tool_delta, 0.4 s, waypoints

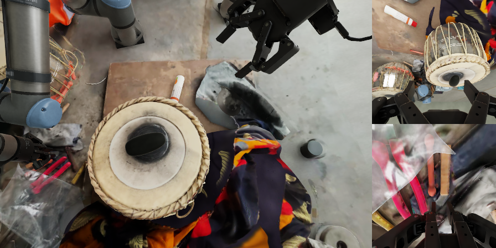R -502 717 148, 5 99 11, -54 -7 84, 21. L 85 313 253, -60 77 -22, 34 0 -94, 84. Camera 755, 1 94 35, 100 -1 0

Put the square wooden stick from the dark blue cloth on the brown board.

R502500520500500500500 L500500500500500500501
